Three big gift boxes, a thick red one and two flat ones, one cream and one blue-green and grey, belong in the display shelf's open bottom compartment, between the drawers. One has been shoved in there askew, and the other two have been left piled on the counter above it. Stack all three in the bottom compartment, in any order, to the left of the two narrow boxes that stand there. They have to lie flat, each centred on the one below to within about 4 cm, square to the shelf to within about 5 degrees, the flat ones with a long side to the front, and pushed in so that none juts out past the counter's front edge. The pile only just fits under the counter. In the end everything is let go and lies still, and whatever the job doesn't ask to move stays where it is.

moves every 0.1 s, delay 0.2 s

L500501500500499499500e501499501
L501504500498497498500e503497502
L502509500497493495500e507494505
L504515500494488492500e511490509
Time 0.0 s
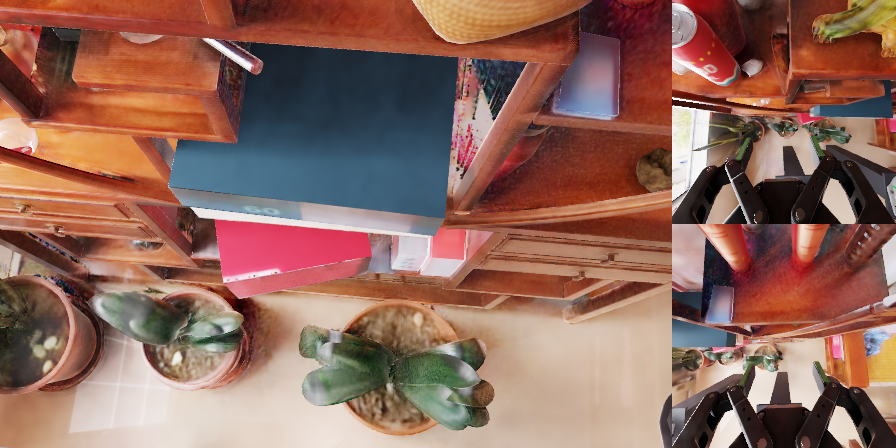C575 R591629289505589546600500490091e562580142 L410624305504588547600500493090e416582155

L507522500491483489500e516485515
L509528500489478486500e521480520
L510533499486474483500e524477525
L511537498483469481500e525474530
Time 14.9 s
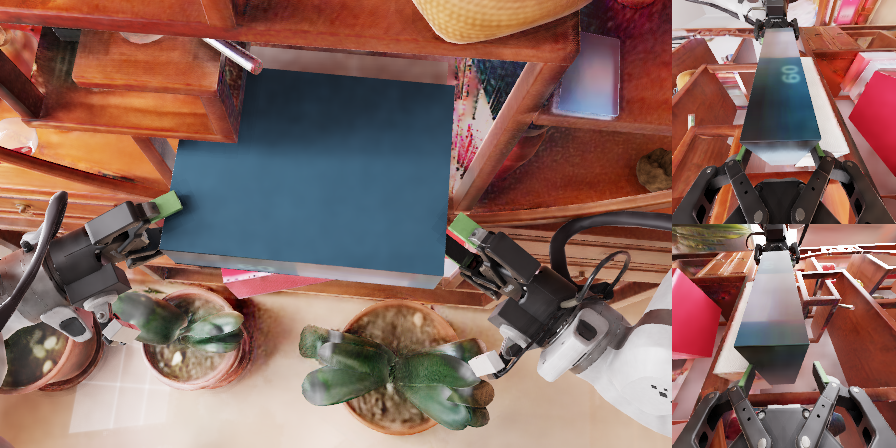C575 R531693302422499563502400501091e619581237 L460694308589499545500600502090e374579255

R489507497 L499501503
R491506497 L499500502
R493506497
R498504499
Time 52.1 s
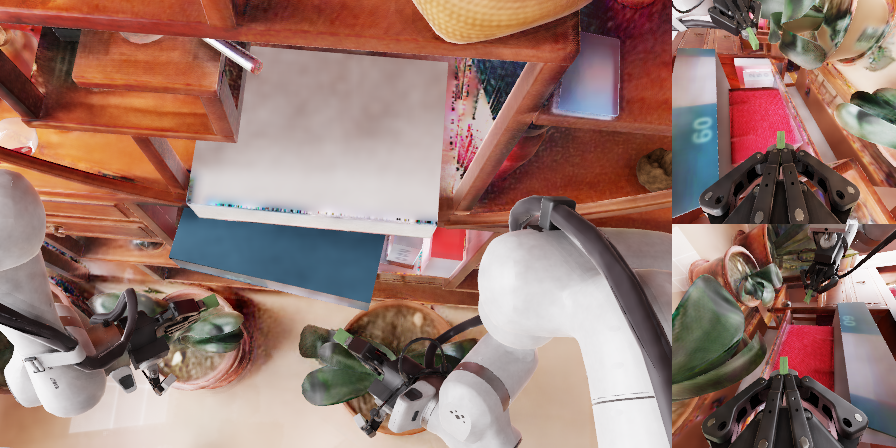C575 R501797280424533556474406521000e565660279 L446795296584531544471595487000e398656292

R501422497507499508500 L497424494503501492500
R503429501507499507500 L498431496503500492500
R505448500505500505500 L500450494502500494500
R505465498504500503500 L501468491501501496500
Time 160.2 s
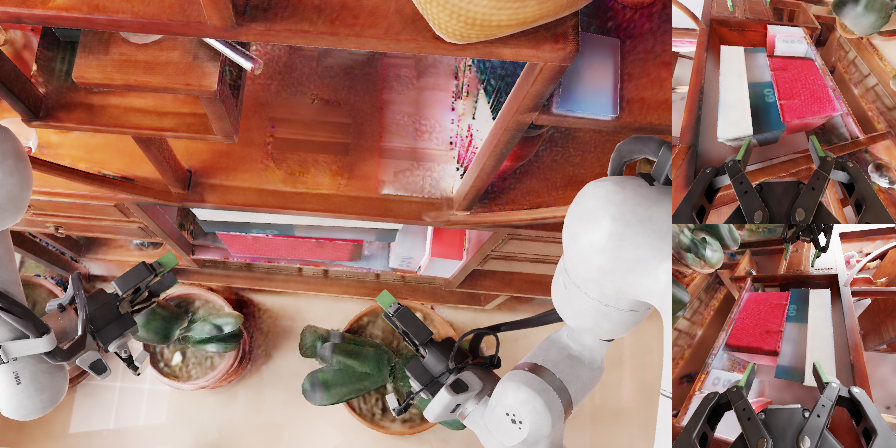C575 R518767291433521571483402513091e580640282 L437768306577525559478597487090e405635297

R511497492493496498500 L496500493496505502500
R510499494494497498500 L497501494496503502500e496493499
R510500496494498498500 L498503495497502502500
R510501497494499498500 L498503496497501501500
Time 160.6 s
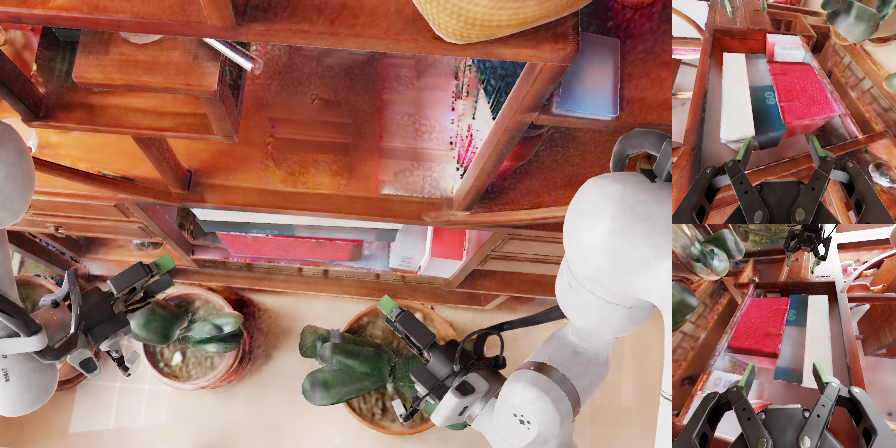C575 R518765289431523568482403514091e579637283 L436767305579527554476596486090e406633297

R510502497494499499500 L498503496
R510502498495499499500 L498503497
R509501499496499499500 L498503498
R505500500 L498501499
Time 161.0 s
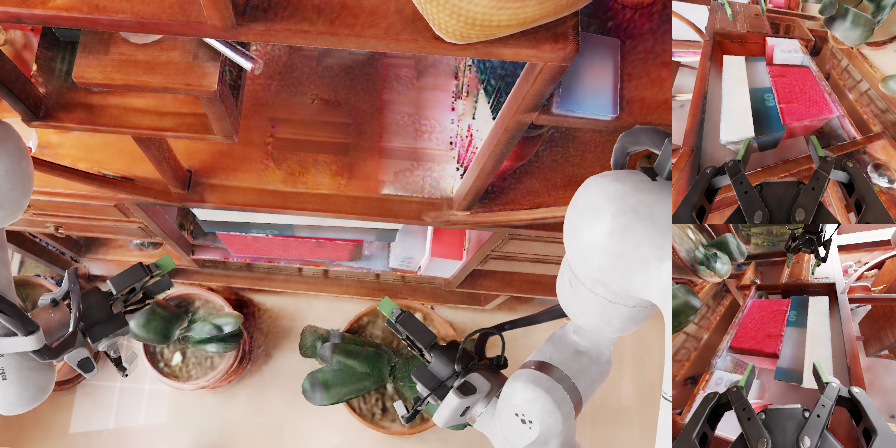C575 R519766288430525567481403516091e579636283 L436767304580529553475596485090e406632297

R502499500
hold
hold
hold
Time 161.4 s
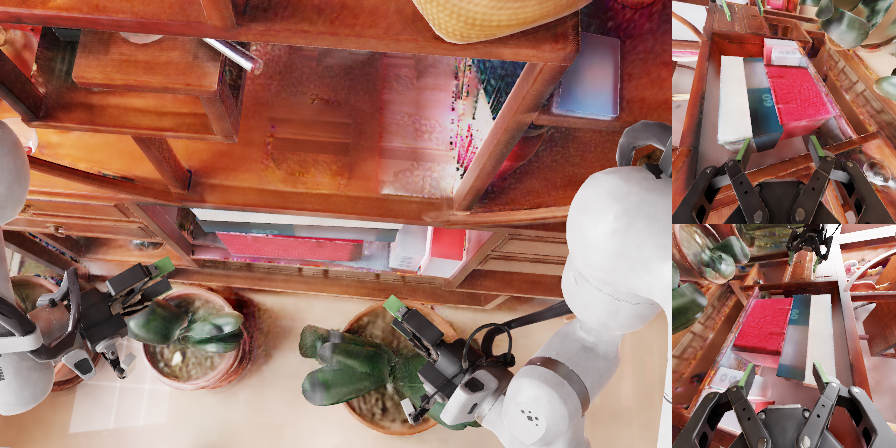C575 R521765288430527566480404519091e579634283 L436768304580530553475596484090e406632297

hold
hold
hold
hold
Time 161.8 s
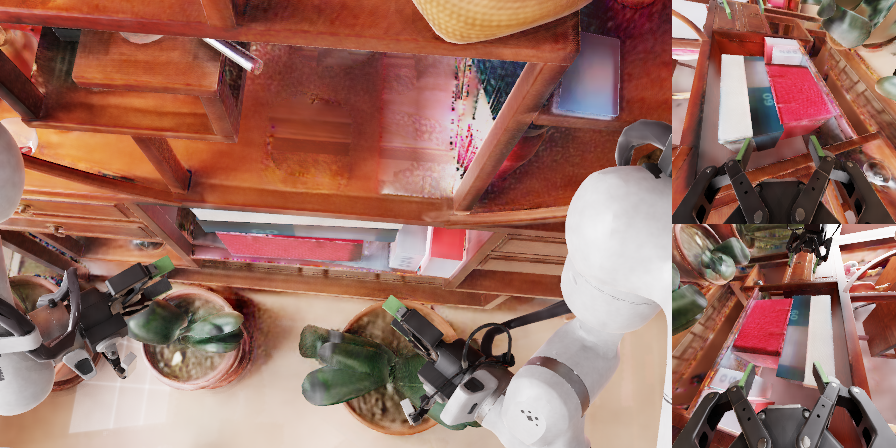C575 R520765288430527566480404519091e578634283 L436767304580529553476596484090e405632296

hold
hold
hold
hold
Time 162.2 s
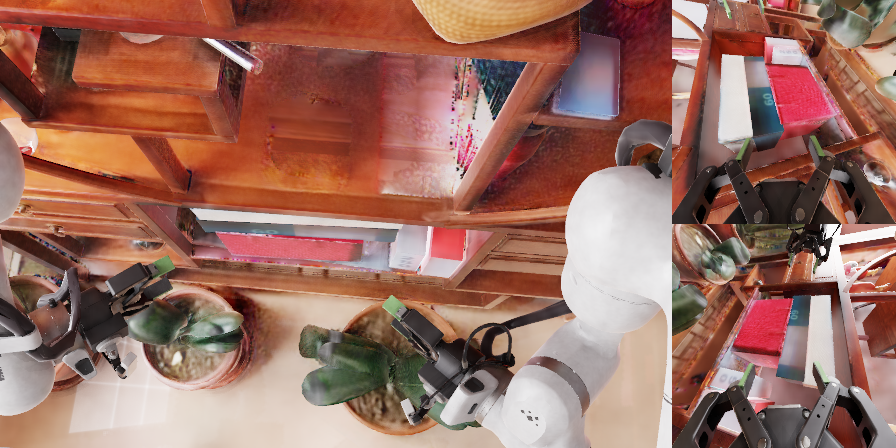C575 R520765288430527566480404519091e578634283 L436767304580529553476596484090e405632296

hold
hold
hold
hold
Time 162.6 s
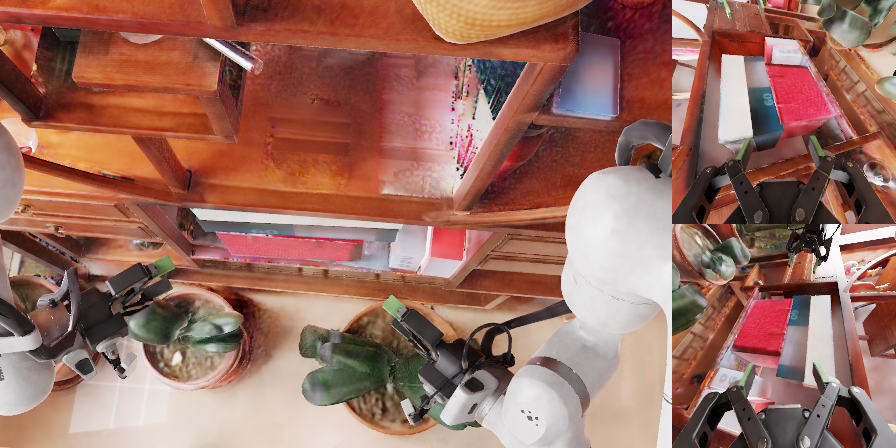C575 R520765288430527566480404519091e578634283 L436767304580529553476596484090e405632296

hold
hold
hold
hold
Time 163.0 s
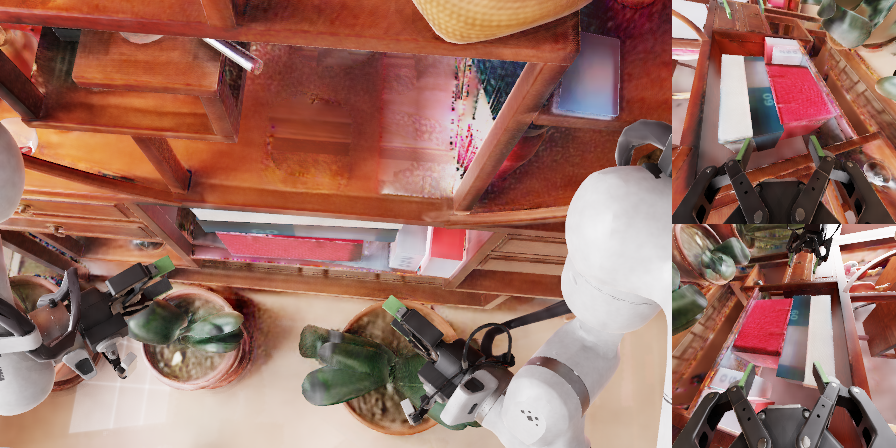C575 R520765288430527566480404519091e578634283 L436767304580529553476596484090e405632296

done
